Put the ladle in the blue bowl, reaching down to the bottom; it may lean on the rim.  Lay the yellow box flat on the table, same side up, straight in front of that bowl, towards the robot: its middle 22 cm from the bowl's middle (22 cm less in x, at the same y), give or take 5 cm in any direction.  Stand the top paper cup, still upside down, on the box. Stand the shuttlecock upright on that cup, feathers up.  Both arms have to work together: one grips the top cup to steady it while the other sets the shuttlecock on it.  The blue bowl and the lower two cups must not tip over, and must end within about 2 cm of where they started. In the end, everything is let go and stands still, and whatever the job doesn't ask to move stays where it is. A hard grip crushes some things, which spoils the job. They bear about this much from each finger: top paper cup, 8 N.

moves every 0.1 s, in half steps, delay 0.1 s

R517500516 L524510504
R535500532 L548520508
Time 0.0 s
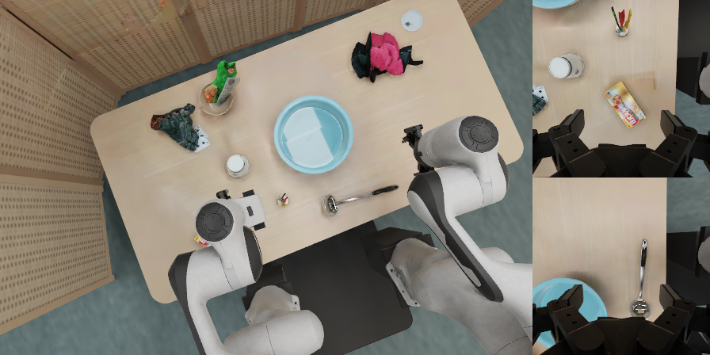C586 R590754279501600500530500405085e626671166 L471756240502600499531499405085e507671128

R555502550 L573532512
R568504563 L592544513
R570506568 L596548512
R571508572 L596550510500500500460
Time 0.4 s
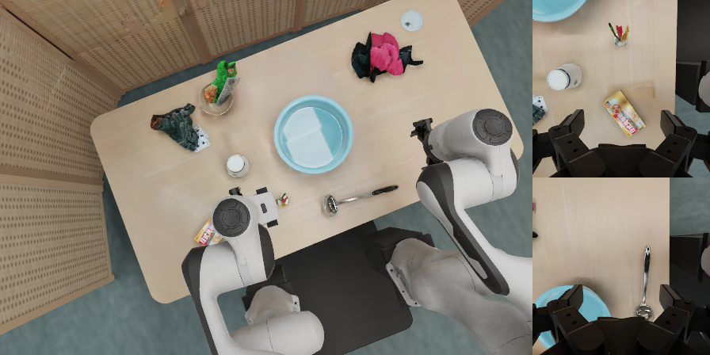C586 R596753283500600501529501404085e625670168 L480759242501600499530499405085e507671128

R571508574 L592550511500500500460
R572510576 L592550513502498499464
R552508557 L567540509500498500473
R552508555 L567540509500498500482
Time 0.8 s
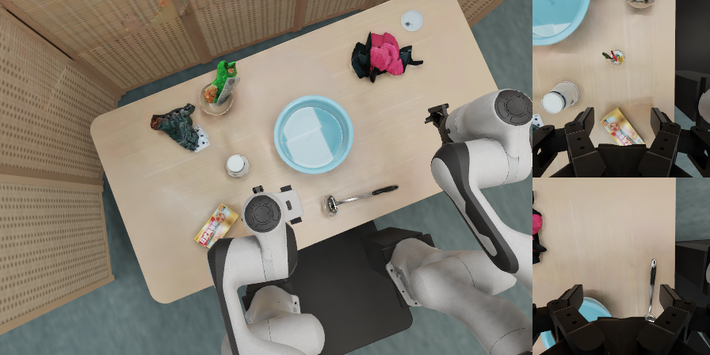C586 R607753293499600501528501404085e623667175 L495765243501600499528499404055e506670129

R552508555 L571542510500496500490
R560506561 L584546513
R548508549 L567540509
R545508544 L570542508
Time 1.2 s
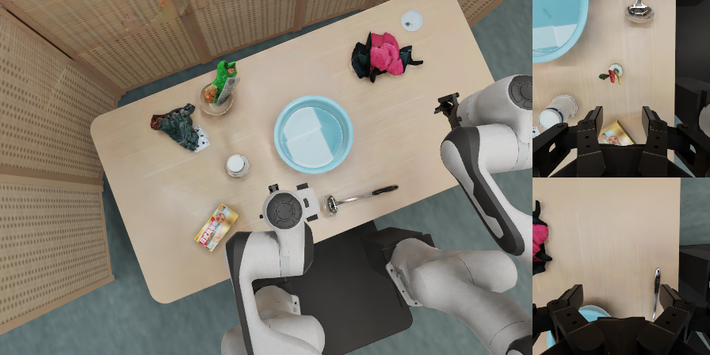C586 R613753299499600501528501404085e623665181 L505770245500600500528500404045e506669131

R539508539 L575544509499498498500
R539508539 L586548510
R531508531 L566540507
R523508523 L570540508
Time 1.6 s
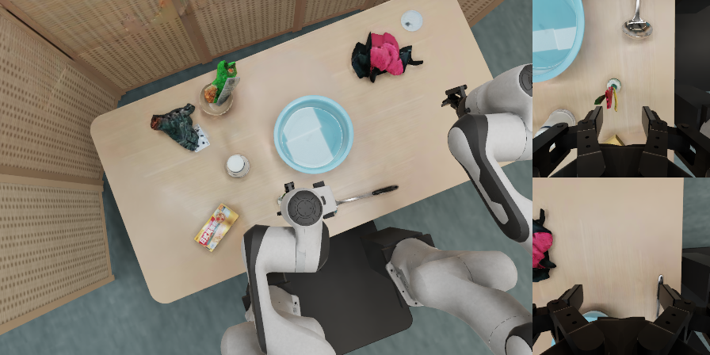C586 R617754303499600500529500404085e622664185 L514774246500600500528500404045e505668135

R515508517 L575542511
R511506511 L588544514
R511506510 L571536512
R508504506 L576538513
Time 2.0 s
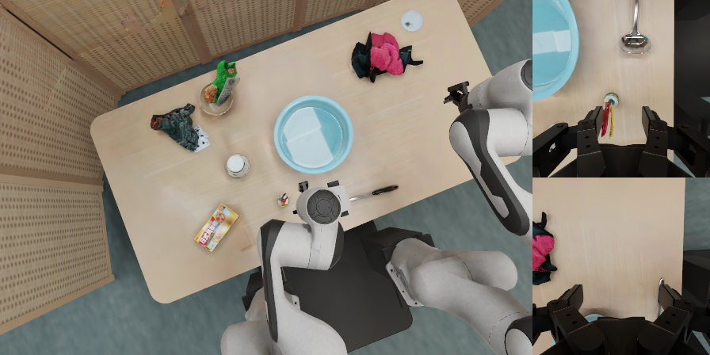C586 R619754305500600500530500404085e622663188 L525779247500600501527501404045e505666141

R505502503 L579540516497498497500
L590544518
L573536512
L578540513
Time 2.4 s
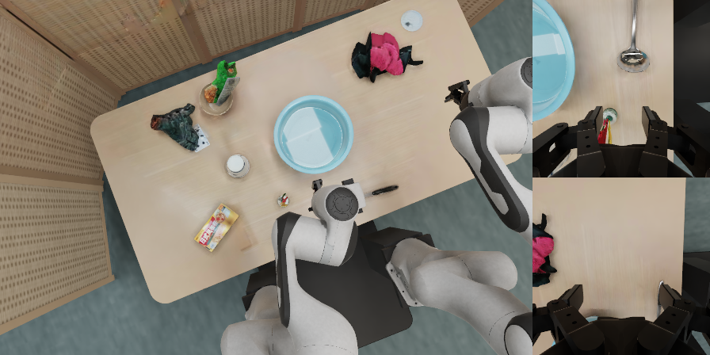C586 R619755306501600500530499405085e622663189 L533783249499600501527501404045e506664147

L580544514498498499500
L589550516
L570540513
L572544514
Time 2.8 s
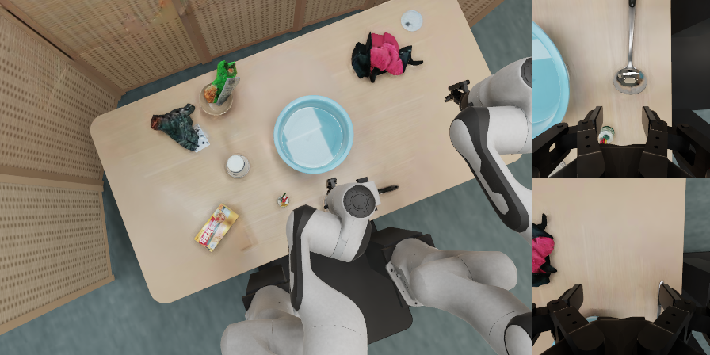C586 R619755306501600500530499405085e622663189 L545789250500600501527501404045e507663157

L573548518
L582554520
L566544516
L569548517498500499500
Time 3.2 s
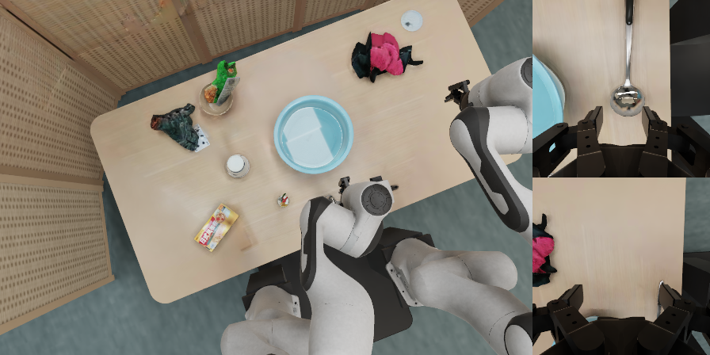C586 R619755306501600500530499405085e622663189 L554793251499600501527501404045e508663165

L571550518
L580556520
L564546516
L566546516495498495500
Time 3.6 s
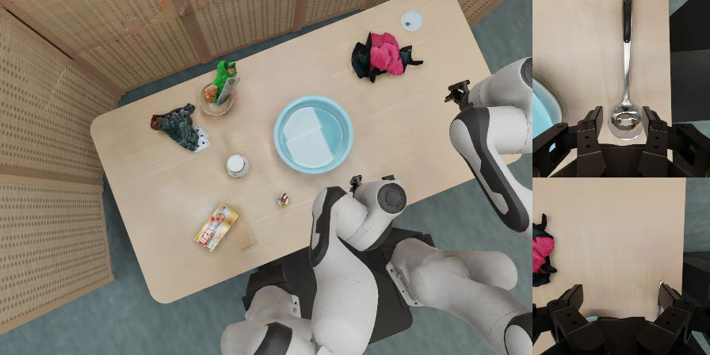C586 R619755306501600500530499405085e622663189 L563799252498600502525502403045e509664177

L564544516495498497500
L564542514
L563540510
L553536507
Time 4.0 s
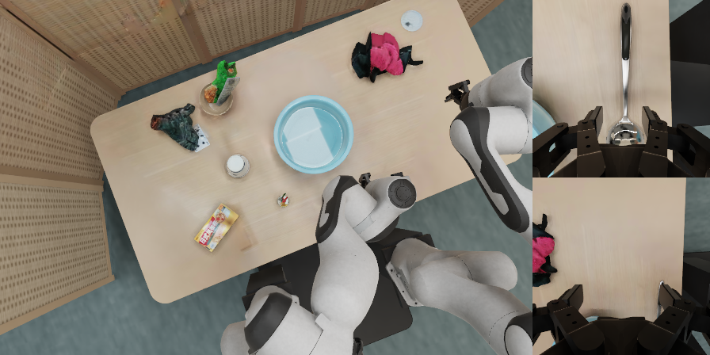C586 R619754306501600500530500405085e622663189 L571803254499600501525501403045e509667188

L542532510
L534528510
L528524511
L525522510
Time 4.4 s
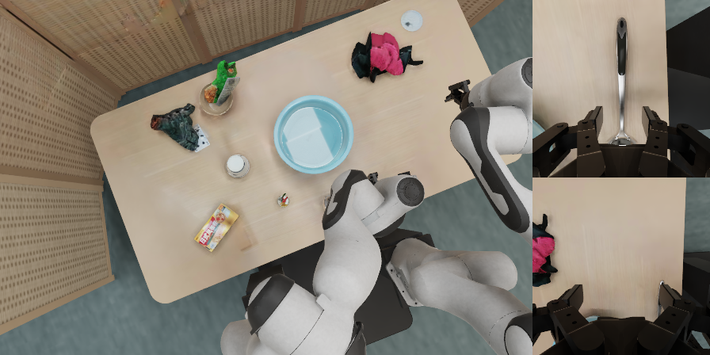C586 R619754306501600500530500405085e622663189 L576806255499600500525500403045e510670194

L523522508
L522522506
L522522506
L516518506
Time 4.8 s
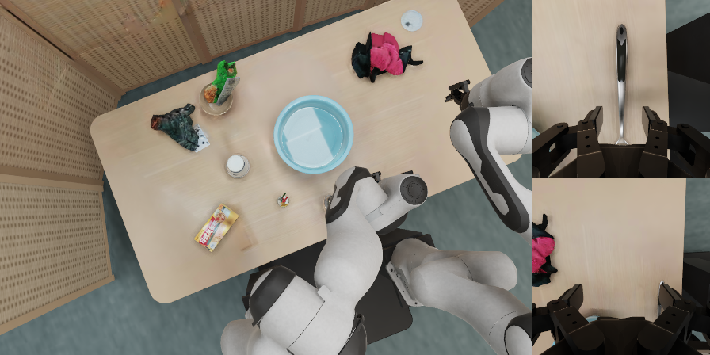C586 R619754306501600500530500405085e622663189 L579808255500600499525500403045e510671197

L512516505
L508512506
L505512505
L503510505
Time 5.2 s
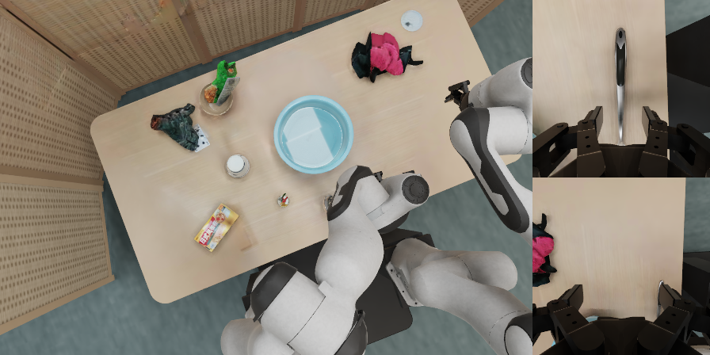C586 R619755306501600500530499405085e622663189 L580809255500600499525499403045e511672199

L503510505
L505510503
L505508503
L504504501
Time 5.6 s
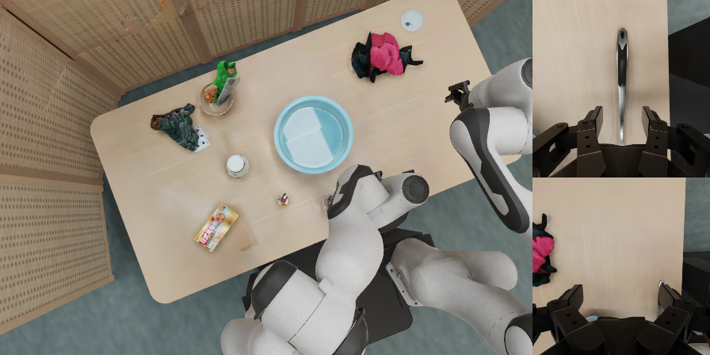C586 R619755306501600500530500405085e622663189 L581810256500600499526500403045e511672199

hold
hold
hold
hold
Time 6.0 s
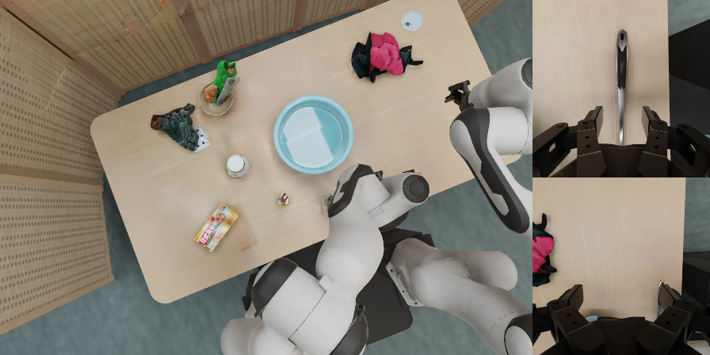C586 R619755306501600500530500405085e622663189 L581810256500600499526499404045e511673200

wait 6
L489518497
L480538495
L473560493
L472572489
L478568487
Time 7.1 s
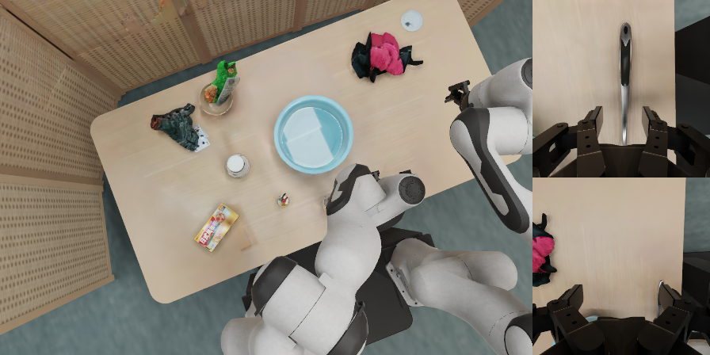C586 R619755306501600500530500405085e622663189 L578814256499600501526501403045e511674202

L487560489
L494550491
L498542494
L500530494
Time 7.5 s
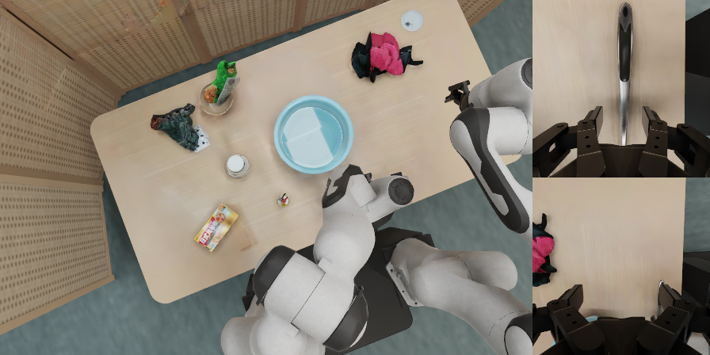C586 R619755306501600500530500405085e622663189 L576822255499600500526500403045e512677207

L503526495
L503524497
L502524499
L502526499
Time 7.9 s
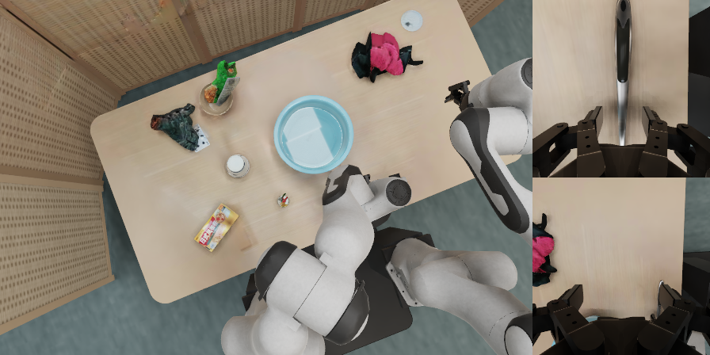C586 R619755306501600500530500405085e622663189 L575825255499600500526500403045e513678209

L504528501
L504522501
L505516503
L507510502
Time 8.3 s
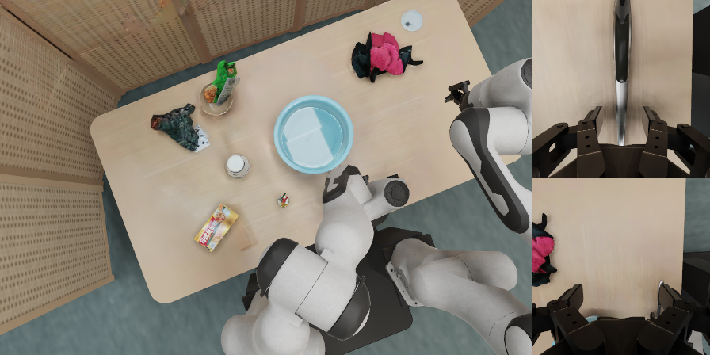C586 R619755306501600500530500405085e622663189 L575828254499600500526500403045e514679210

L505508505
L505506505
L505508503
L505508503
L504506501
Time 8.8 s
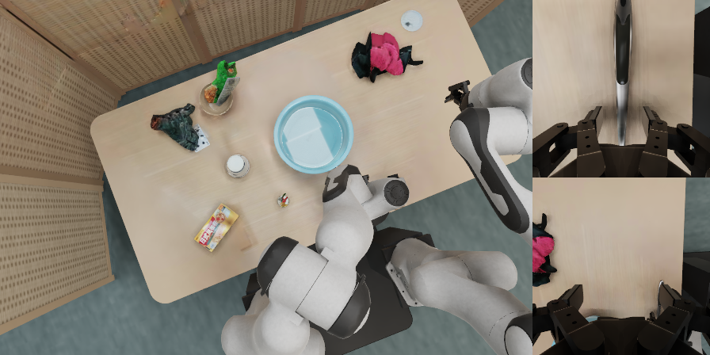C586 R619755306501600500530500405085e622663189 L575829254499600500526500403045e514680211

L502504499
hold
hold
hold
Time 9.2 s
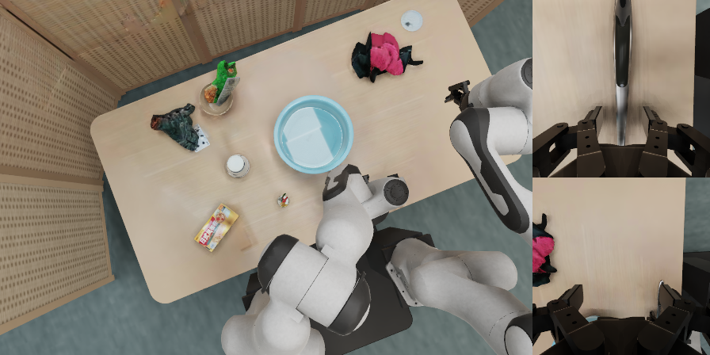C586 R619755306501600500530500405085e622663189 L576830254500600499526499403045e514681211

hold
L500498500502502499460
L500498500502502499460
L498498501500500500460
L498498499500500500468
